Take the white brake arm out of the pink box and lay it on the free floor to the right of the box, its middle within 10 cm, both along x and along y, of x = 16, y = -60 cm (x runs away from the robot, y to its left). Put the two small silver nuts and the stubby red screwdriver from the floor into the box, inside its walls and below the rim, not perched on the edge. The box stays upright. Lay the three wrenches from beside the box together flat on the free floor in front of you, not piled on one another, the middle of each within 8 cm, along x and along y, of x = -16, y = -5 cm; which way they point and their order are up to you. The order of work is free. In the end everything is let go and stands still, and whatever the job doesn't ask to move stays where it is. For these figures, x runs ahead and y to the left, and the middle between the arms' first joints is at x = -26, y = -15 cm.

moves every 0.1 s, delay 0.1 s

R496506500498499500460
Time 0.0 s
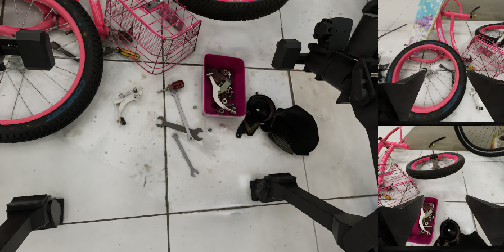C572 R589608330493566575600500509086 L436612315496566575600499506087

R492513500497498499460
R481527498492495498460
R472538498487492497478
R466548498482488495500
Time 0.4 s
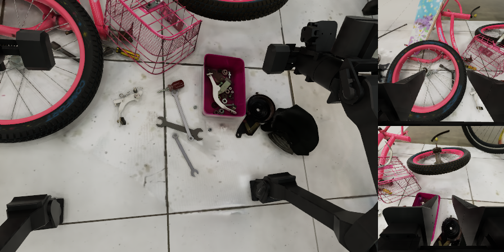C572 R582618329490573567599499516028 L436612315496566575600499506086

R463553497478485494500
R460555497477484493500
R460555497477485493500
R465550499481487495500
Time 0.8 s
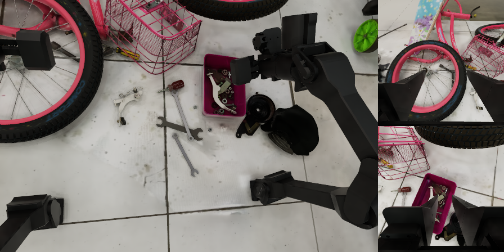C572 R566640327488591539593497536028 L436612315496566575600499506086

R469546499484489496500
R479532501491494498500
R488521501496497499500
R497509502
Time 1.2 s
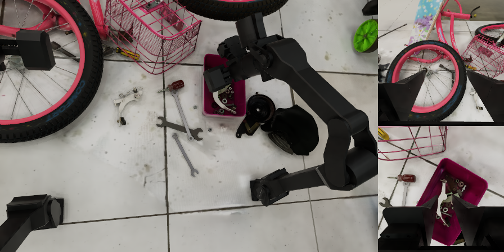C572 R558654327488596524589499546028 L436612315496566575600499506086

R499504501
hold
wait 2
R499507502
R498513505500501500500
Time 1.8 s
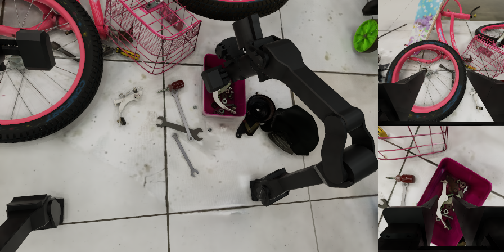C572 R557655327488596524589500546028 L436612315496566575600499506086

R498527509499504500500
R497536512499505500500
R498534510499504500500
R498526507
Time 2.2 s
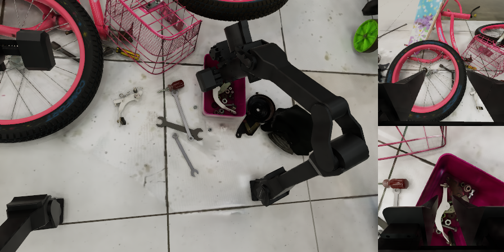C572 R556668331489597523591500542028 L436612315496566575600499506086

R499517504
R500512502
R500507500500500500472
R500503500500500500472
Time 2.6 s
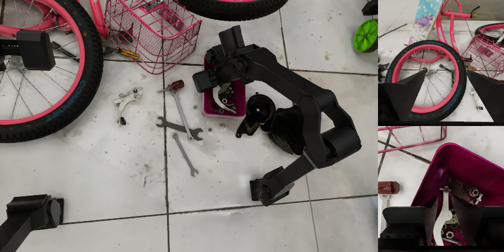C572 R556673332489597523591501542013 L436612315496567575600499506086

R501500499500500500487
R501500500500500500491
R501500500500500500491
R500500499500500500491
R501492499
R500484500
